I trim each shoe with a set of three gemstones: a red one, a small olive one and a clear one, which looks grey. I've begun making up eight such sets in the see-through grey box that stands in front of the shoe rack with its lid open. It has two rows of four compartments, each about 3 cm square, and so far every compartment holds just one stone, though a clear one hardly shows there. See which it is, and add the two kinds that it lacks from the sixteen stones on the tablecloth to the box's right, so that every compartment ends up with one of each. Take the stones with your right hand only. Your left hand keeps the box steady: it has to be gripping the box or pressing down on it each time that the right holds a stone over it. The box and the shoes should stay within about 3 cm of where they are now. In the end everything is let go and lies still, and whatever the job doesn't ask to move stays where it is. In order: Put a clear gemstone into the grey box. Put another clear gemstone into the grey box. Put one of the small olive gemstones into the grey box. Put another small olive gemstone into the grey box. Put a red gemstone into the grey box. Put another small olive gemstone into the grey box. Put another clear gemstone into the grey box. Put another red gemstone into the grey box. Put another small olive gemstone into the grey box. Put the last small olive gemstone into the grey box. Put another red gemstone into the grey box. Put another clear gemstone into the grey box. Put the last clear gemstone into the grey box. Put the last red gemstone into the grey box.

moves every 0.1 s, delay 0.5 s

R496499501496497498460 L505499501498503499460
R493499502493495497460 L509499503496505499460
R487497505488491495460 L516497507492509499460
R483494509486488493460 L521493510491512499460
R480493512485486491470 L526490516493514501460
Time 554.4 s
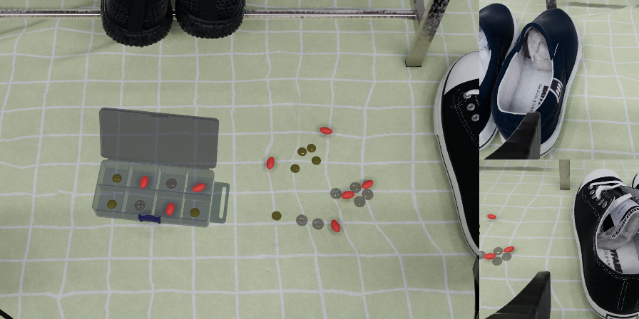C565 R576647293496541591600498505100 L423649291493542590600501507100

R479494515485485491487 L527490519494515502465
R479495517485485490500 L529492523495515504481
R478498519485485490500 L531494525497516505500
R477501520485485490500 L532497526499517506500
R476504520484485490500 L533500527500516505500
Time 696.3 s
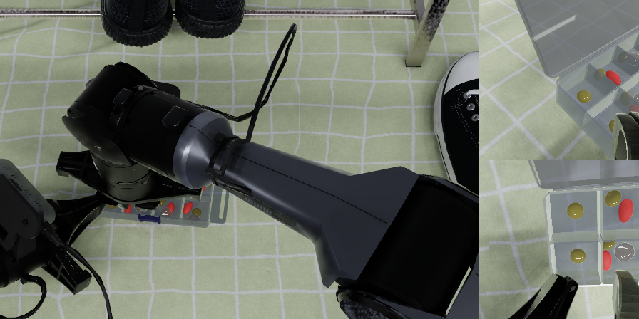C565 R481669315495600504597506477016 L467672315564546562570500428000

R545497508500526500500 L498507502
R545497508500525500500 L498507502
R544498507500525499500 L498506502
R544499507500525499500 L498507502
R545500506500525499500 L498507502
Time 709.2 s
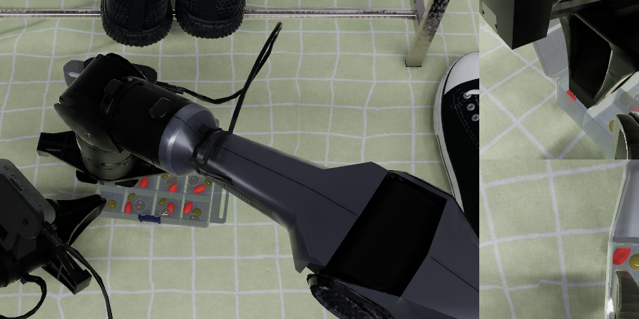C565 R470674324486598510598515490014 L467672315564546562570500428000

R529479498500480497510 L498506502
R539483499500480497510 L498506502
R534487499499485498506 L498507502
R533490501500485499500 L498507502
R535491500500484500500 L498506502
R530493500500486500500 L498507501
R532493501500485500500 L498507502
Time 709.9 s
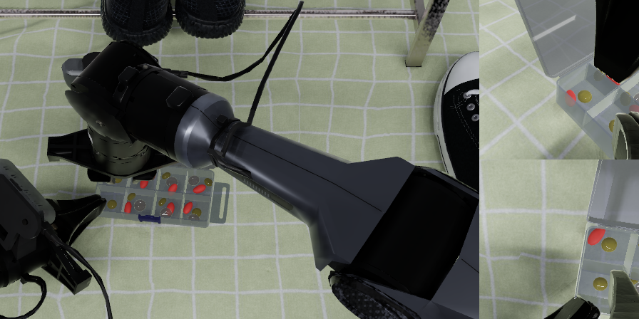C565 R478668322489599507599510510023 L467672315564546562570500428000

R535494501500484500500 L498506502
R530494501500486500500 L498507502
R532495502500485500500 L498507502
R535495501501484500500 L498506502
R530495501501486500500 L498506502
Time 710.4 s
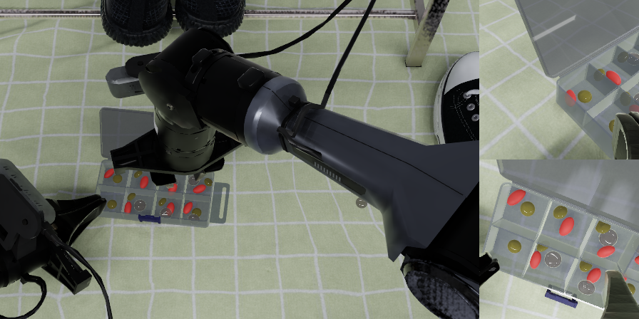C565 R493667322492600503595507532024 L467672315564546562570500428000

R531496502501486500500 L498507502
R534497502500484499500 L498507502
R530497502500486500500 L498506502
R532498502500485499500 L498506502
R535499502501484499500 L498507502
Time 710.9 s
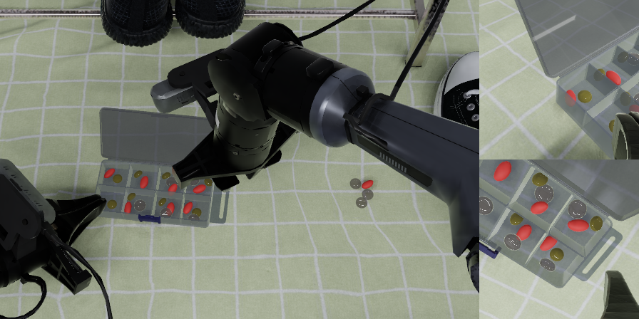C565 R508667321494600500585505553024 L467672315564546562570500428000

R530498502501486500500 L498507502
R531499503501486500500 L498506502
R529499504501487500500 L498506502
R528500504501488499500 L498507502
R521499503501491500500 L498507502
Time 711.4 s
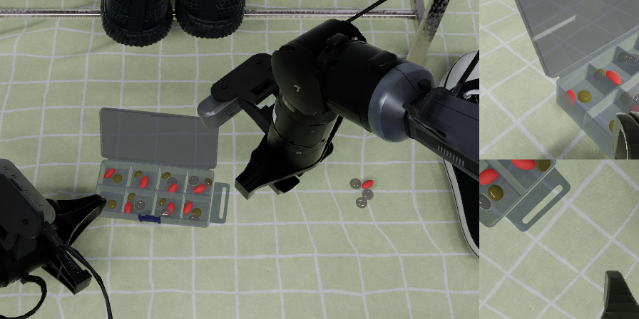C565 R522668321498600498571503571024 L467672315564546562570500428000

R517500504501492500500 L498506502
R514501504501492500500 L498507502
R513501504501493500500 L498507502
R511501504501494500500 L498506502
R510501504501496500500 L498506502
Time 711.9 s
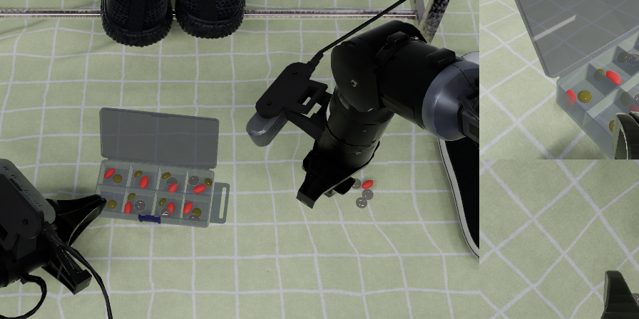C565 R533669322499600497557503582024 L467672315564546562570500428000

R509501503501496500500 L498507502
R509501503501496499500 L498507502
R509502503501496499500 L498506502
R507501502 L498506502
R504500502 L498507502
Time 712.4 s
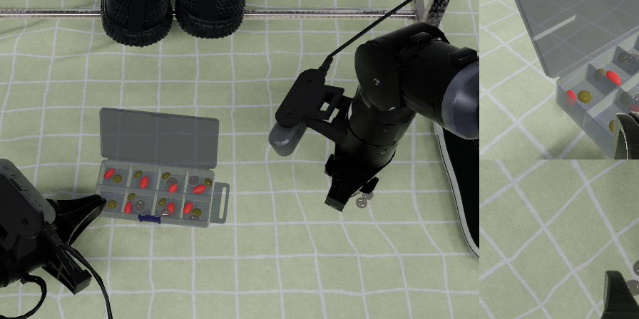C565 R538671323500600497548503588024 L467672315564546562570500428000

R502499501 L498507502
R502498501 L498507502
R502498501 L498506502
R502498501 L498507501
R501498501 L498507502
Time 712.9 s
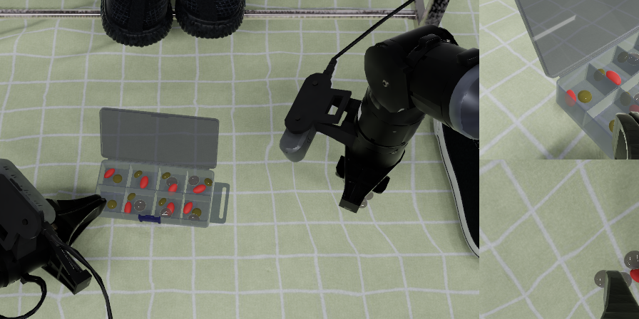C565 R541672323502600498543501590024 L467672315564546562570500428000

L498506502
L498506502
L498507502
L498507502
L498506502
L498507501
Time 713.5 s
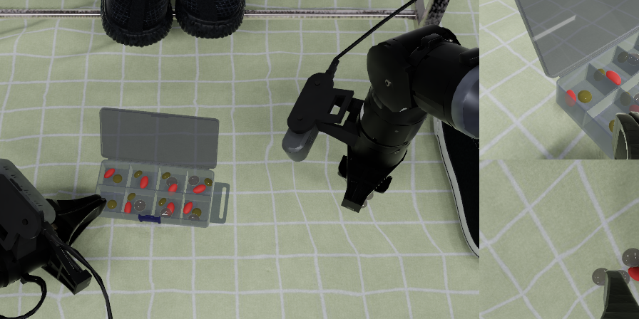C565 R541671323502600498543501590024 L467672315564546562570500428000

L498507502
R497505503 L498506502
R494509505 L498506502
R494508505 L498507502
R494511504 L498507502
R495511503 L498506502
R496512503 L498506502
R497510501 L498507502
R498511499 L498507502
R498513498 L498506502
R498512498 L498506502
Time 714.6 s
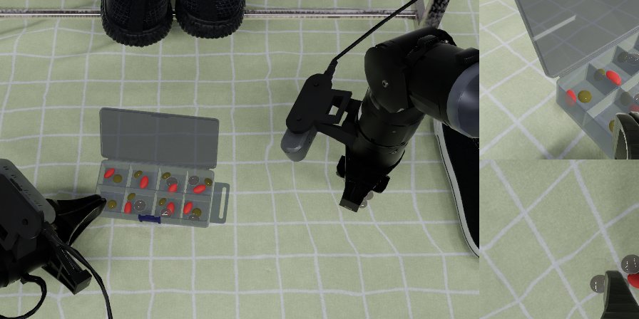C565 R541674324502600498543501590024 L467672315564546562570500428000

R498511498 L498507502
R498510498 L498507502
R498508497 L498506502
R498507497 L498506502
R499506497 L498506502
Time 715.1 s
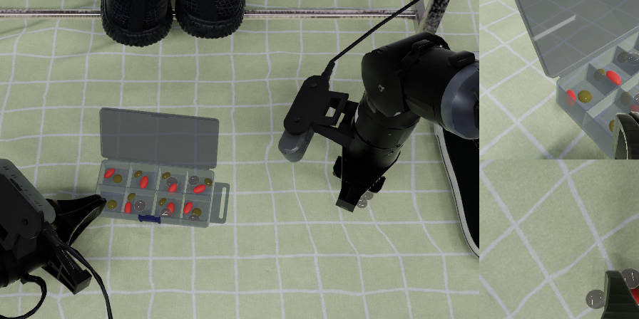C565 R540677325501600499543500590024 L467672315564546562570500428000

R499506498 L498507502
R498506498 L498507502
R499504498 L498506502
R499502499 L498506502
L498507502
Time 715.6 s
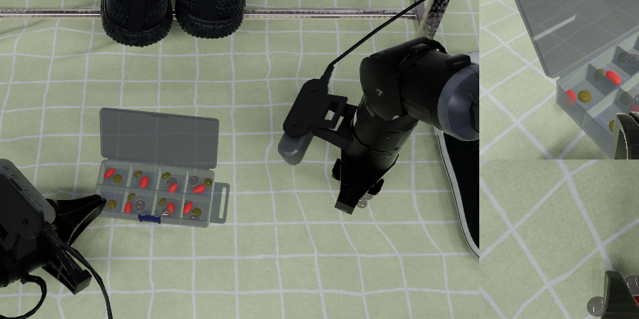C565 R540678325501600499543500590024 L467672315564546562570500428000

L498507502
R500500500500500500476 L498507502
R500500500500500500476 L498506502
R500501500500500500489 L498506502
R500501500500500500489 L498507502
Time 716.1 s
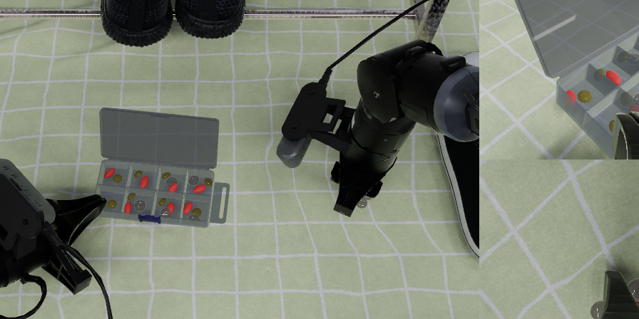C565 R540679325502600498543501590024 L467672315564546562570500428000

R500500500500500500489 L498507502
R500490500 L498506502
R500479500 L498506502
R493475496500508501490 L498506502
R486472493501516502490 L498507501
R473475493502521503490 L498507501
R463478493502523503490 L498507502
R470482496502517503490 L498506502
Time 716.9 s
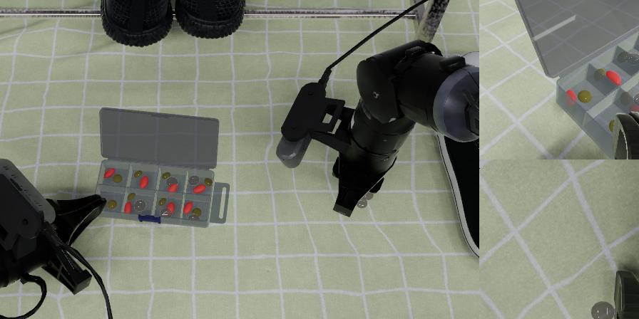C565 R540678324502600498543501590012 L467672315564546562570500428000

R468484497502517503490 L498506502
R464485498502518503490 L498507502
R471487500502516503490 L498507502
R468490499501516503490 L498506502
R465492499501518503490 L498506502
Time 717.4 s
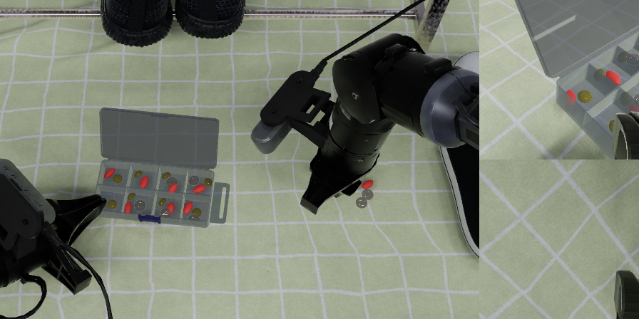C565 R530671321500600499563501577012 L467672315564546562570500428000

R472492501501515502490 L498507502
R468492500501516503490 L498507502
R464493501501517503490 L498506502
R472494502501515502490 L498506502
R469494502501516502490 L498507502
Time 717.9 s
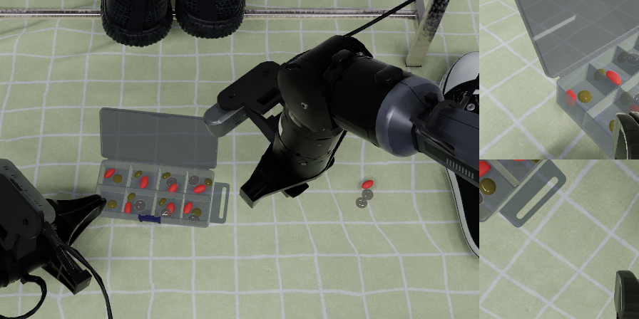C565 R517668320496600502579502561012 L467672315564546562570500428000

R465494502500518502490 L498507502
R472494503500515502490 L498506501
R470494503501516502490 L498506502
R466495504501517503490 L498507502
R473495504501515502490 L498507502
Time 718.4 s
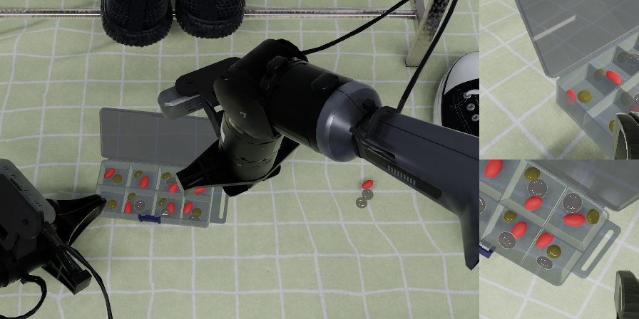C565 R504668320493600504590504542012 L467672315564546562570500428000

R474496504500514502490 L498506502
R475496505500513501490 L498506501
R476496505500512501490 L498507502
R482496504500510500490 L498507502
R485496504499512501490 L498506502
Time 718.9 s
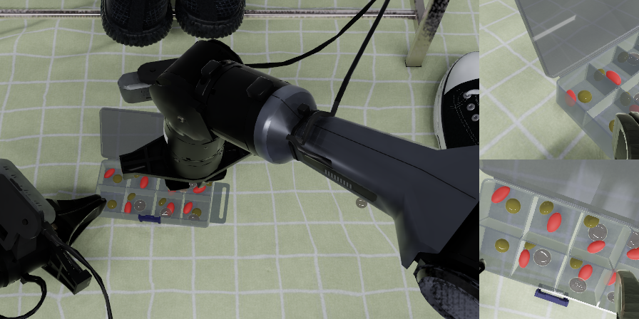C565 R490668321491599506598508519012 L467672315564546562570500428000

R488497505499514501490 L498506502
R490497506499514501490 L498507502
R494496504500510500490 L498507502
R498497503500505500490 L498507502
R500499502 L498506501
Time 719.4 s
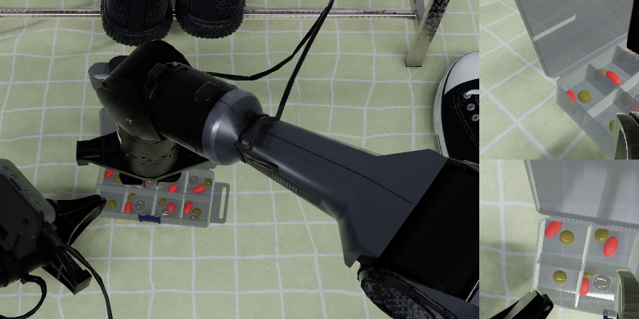C565 R480670322491599506600509503012 L467672315564546562570500428000

R500501503 L498506502
R500503502 L498507502
R500503502 L498507502
L498507502
R501499502 L498506502
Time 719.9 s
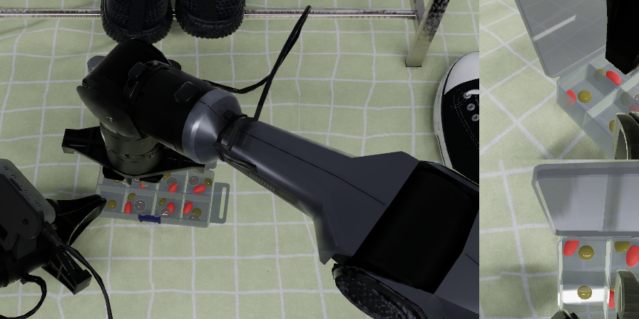C565 R478671323491599506599510489012 L467672315564546562570500428000

R501497501 L498506502
R501497501 L498507502
R501496502 L498507502
R501496502 L498506502
R500496502 L498506502
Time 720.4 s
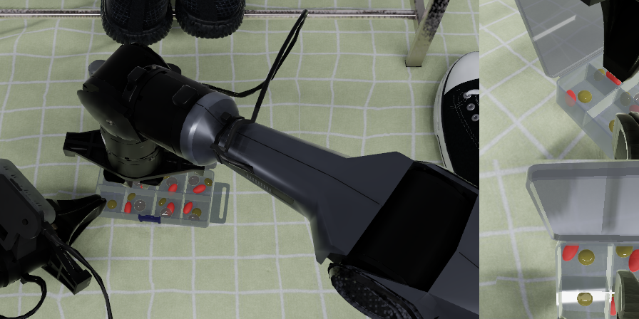C565 R478673323491599505599509489012 L467672315564546562570500428000

R500496501 L498507502
R500497501 L498507502
R500497501 L498507501
R500497501 L498506502
R500497500 L498506502
R500498500 L498507502
L498507502
L498506502
L498506502
L498507502
R500503500 L498507502
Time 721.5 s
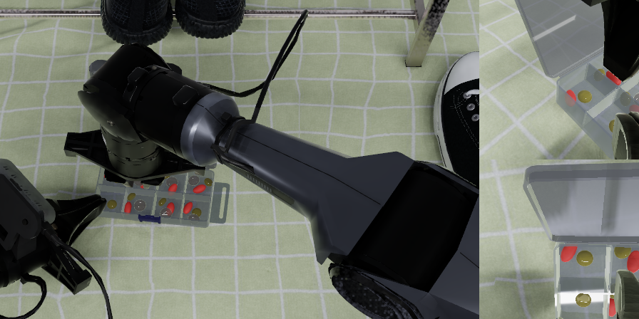C565 R478673323491599506599509489012 L467672315564546562570500428000

R500506500 L498506502
R500506500 L498506502
R500505500 L498507502
R500504500500500500514 L498507502
R500504500500500499506 L498506502
R500503500 L498506502
R500503500 L498507502
R500503500 L498507501
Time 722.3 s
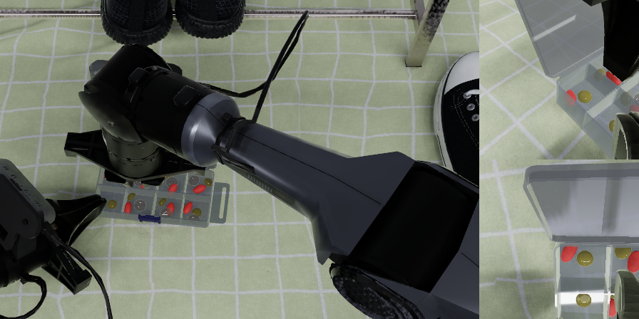C565 R478673323491599506599510489012 L467672315564546562570500428000

R500502500 L498506502
R500502500 L498506502
R500493500 L498507502
R500483500 L498507501
R511479500500504500500 L498506502
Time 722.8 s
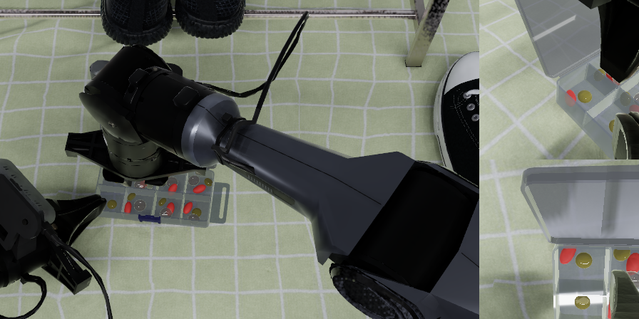C565 R478673323491599506599509490018 L467672315564546562570500428000

R523480499498508499500 L498506502
R534482497498510499509 L498507502
R543487497498511498509 L498507502
R545490497498510498505 L498506502
R544493498499509499500 L498506502
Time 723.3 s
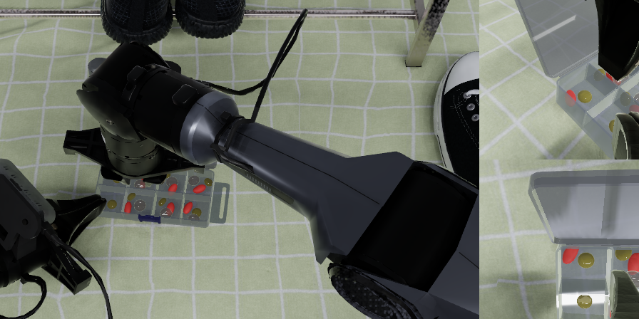C565 R478671323492599506599509489018 L467672315564546562570500428000

R543495498499509500500 L498507502
R542497499499509500500 L498507502
R543498498499509500500 L498506502
R543499497499509500500 L498506502
R542500497499509500500 L498507502
